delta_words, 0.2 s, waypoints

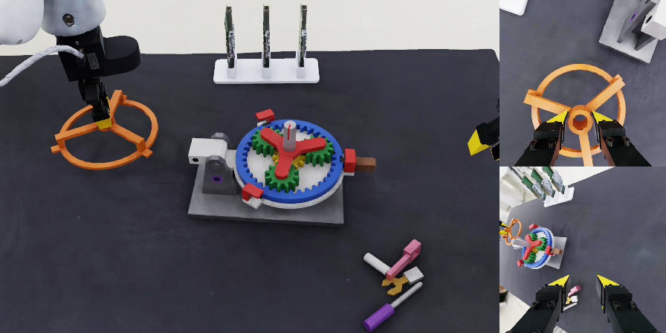R 318 517 476, -42 89 19, 91 40 12, 39. L -279 588 644, 0 100 -2, 25 -2 -97, 34. Camera 686, -2 75 66, 100 3 0

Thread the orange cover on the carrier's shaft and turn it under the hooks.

R right 0 tipaway 0 open 1 L right 42 up 50 near 10 tipaway 1 ccw 5 close 34
